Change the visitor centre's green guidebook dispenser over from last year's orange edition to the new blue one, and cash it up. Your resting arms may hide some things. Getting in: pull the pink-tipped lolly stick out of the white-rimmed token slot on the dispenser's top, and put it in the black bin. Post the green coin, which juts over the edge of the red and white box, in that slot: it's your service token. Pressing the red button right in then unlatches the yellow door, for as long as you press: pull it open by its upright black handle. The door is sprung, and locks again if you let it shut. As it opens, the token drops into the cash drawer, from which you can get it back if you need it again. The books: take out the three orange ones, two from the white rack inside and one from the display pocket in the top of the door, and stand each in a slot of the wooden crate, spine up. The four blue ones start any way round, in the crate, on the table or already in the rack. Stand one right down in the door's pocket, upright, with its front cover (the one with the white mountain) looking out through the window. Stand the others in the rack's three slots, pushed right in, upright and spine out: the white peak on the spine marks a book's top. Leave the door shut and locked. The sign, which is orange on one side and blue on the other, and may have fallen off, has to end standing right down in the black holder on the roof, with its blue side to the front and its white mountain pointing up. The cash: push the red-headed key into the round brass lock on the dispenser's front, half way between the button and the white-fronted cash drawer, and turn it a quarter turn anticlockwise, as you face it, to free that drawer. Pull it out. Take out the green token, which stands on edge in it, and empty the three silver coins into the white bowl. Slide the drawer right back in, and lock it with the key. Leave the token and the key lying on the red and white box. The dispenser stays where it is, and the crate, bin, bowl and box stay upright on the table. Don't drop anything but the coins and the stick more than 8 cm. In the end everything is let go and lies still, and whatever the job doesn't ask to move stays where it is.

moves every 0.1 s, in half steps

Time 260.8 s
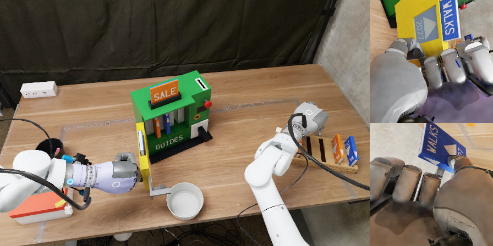C551 R603679404550577540428563469009e569666275 L459677358513548587599500485000e397581264

R437498505500470472495 L493510493
R435498502500470472495 L493510493
R435498500500470472495 L495510493
R434500498500470472495 L495510493
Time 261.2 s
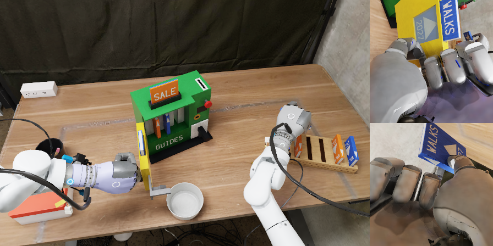C551 R591678405555566551450575457009e575668268 L459677358513548587599500485000e397581264

R434500498502470472495 L495510493
R434500498502470472495 L493510493
R434502496502470472495 L493510493
R434502494502470472495 L495510493
